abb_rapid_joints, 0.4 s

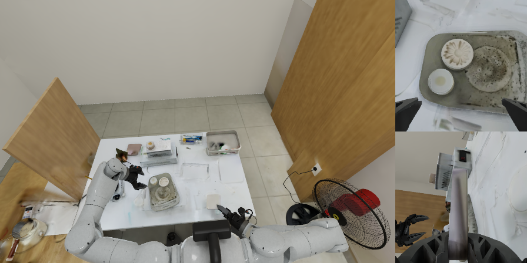R joints -40 -10 -34 -132 131 -34 34, 261 -86 107, 73 67 -15, -1 -21 -98, 15. L joints -1 -15 4 -81 -32 19 -75, 442 345 162, 14 -45 -88, -95 -30 0, 77. Camera -76 45 1201, 64 -4 -76, -8 -100 -1
T_ROB_R: MoveAbsJ [-39.9,-9.6,-33.6,-131.9,131.3,-34.2,33.8], vmax, fine, tool0;
T_ROB_R: g_MoveTo 14.8;
T_ROB_L: MoveAbsJ [-1.4,-15.4,4.1,-80.9,-31.6,18.7,-74.7], vmax, fine, tool0;
T_ROB_L: g_MoveTo 77.4;

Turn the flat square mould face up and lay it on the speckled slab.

T_ROB_R: MoveAbsJ [-34.1,-17.6,-31.9,-133.2,119.1,-38.0,15.2], vmax, fine, tool0;
T_ROB_R: g_MoveTo 0.0;
T_ROB_L: g_MoveTo 78.4;
